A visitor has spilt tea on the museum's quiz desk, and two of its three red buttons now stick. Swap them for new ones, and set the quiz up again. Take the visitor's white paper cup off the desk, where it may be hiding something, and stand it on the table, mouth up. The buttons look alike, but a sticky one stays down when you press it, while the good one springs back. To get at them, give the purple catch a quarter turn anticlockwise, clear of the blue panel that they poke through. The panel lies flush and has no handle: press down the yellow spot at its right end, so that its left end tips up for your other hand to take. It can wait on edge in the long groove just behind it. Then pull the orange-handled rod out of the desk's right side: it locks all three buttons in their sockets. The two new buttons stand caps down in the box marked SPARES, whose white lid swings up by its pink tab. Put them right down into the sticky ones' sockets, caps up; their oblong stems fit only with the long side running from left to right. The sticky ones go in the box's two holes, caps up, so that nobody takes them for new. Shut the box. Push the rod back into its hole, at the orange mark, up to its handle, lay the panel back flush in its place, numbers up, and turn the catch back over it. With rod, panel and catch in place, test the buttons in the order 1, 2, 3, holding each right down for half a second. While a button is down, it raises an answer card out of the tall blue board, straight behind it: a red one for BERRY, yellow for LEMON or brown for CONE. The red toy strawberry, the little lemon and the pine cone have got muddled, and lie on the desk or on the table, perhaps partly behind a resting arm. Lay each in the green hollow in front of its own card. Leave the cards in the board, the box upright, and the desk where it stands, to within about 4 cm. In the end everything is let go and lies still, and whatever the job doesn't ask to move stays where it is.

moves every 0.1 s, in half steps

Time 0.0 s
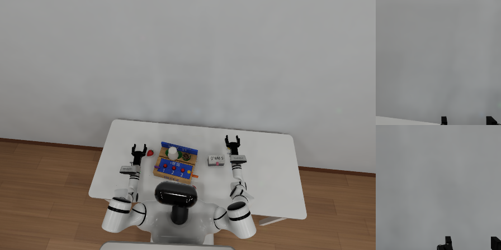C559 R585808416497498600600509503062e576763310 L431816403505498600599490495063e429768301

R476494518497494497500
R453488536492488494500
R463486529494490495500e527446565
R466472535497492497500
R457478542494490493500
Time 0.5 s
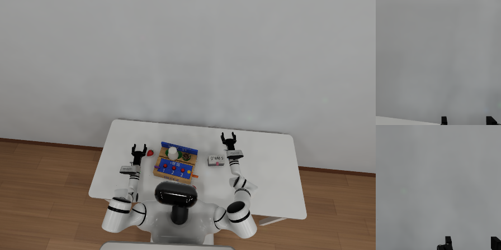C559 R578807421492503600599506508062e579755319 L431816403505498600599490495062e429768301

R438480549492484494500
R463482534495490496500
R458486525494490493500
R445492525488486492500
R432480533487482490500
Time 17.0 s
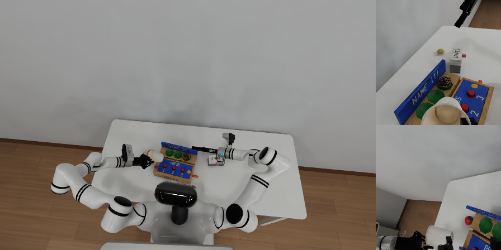C559 R521773378415542532551582527061e592690329 L459795366574562525527506404005e388703310

R500486524497504479500 L454522529499500526495
R504494526492508474500 L447530531497500531495e511482518
R498488523497504479500 L455522530499500526495e508492512
R494490519497504479500 L453526525499502526495
R497498521493506473500 L445534525495502531495
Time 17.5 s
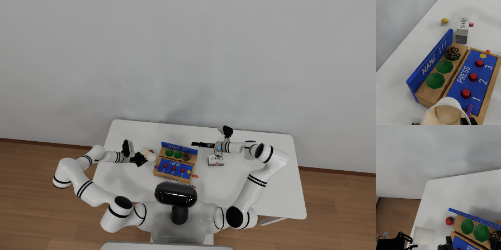C559 R522773383428561534568571518061e584677328 L447803371557579521526507404005e391699315

R494494519495504478500 L459520532500502524495
R485498518497502479500 L465518533500502524495e516496523
R487508518492506474500 L450532528495500531495e520498529
R484502515495504478500 L457526527499504526495
R475510513495504478500 L463522527500504524495
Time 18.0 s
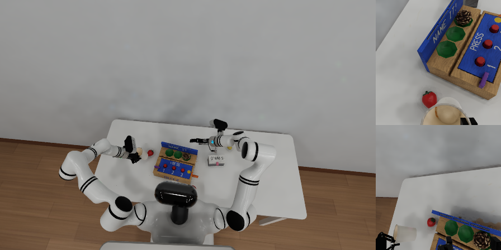C559 R521773387442575533581558509061e570669327 L436809376539590519524509403005e395697321

R471522511492508474500 L454530529498500530495
R470518508495502478500 L464522530498502523495
R457530498497504483500 L469520525499504522495
R452546496497510483500 L458528520495502526495
R445550486494508484500 L459528523497502525495
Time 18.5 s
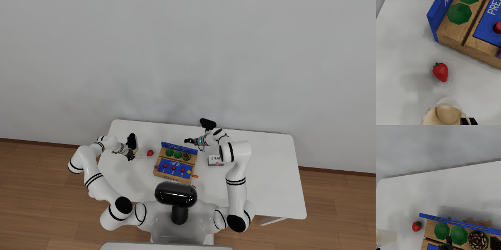C559 R513781389460586533590543496061e548670327 L423817382516598515523511403005e402699329

R447550482496506489500 L466528522496502523495
R447550482500508496500 L465532519496502523495
R447554476498508499500 L464534521496502523495
R474536484 L482522511498502514495
R474536484500506500500 L495526506499502506495
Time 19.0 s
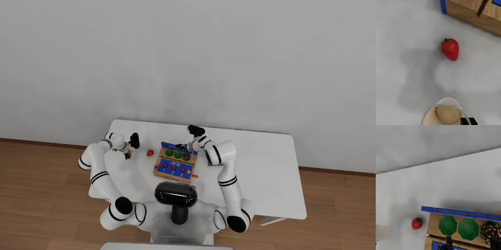C559 R501791386465587535591540492061e539676329 L415823386500599513520512403005e407706334

R462544483503510503500 L498536505498502504495
R453556468498510505500 L493546506498500505495e505554502
R494538489497514503500e580552547 L497530501e497544497
R491536496502510501500 L495518491
R480546491503512503500e530574531 L496506494
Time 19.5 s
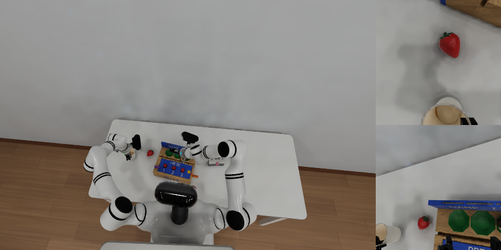C559 R491800382464585539589544486061e552687338 L414830387497599511519511403005e408714334

R461558474501510503500
R473540477 Le489514491
R472540479499502502500 Le486518487
R463540485502506505500 L493506492
R458546472500506504500
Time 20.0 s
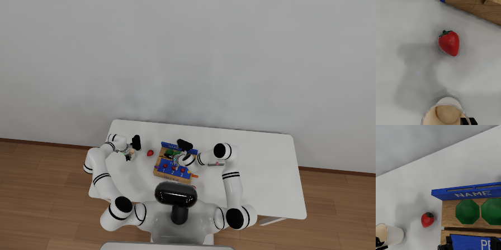C559 R482810378463583543586547482061e549701341 L414830386497599511520511403005e407716333

R470540475 L504496506
R473532481499502502500 L502496505
R477524487499504502500 Le490516489
R482522487 Le490516489
R483516488499502502500e494528499 L493506492
